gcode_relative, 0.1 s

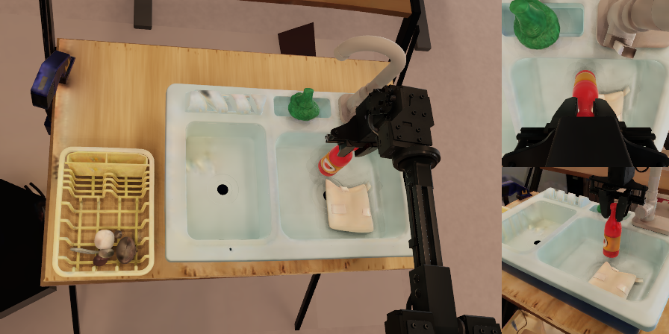R 343 -57 137, -2 0 -100, -4 -100 0, 15. Camera 136 258 780, 26 -24 -93, -9 -97 22

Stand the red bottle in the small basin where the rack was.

G91 G1 X-0.7 Y0.3 Z18.9 A0.0 B0.0 C0.0 S0.0
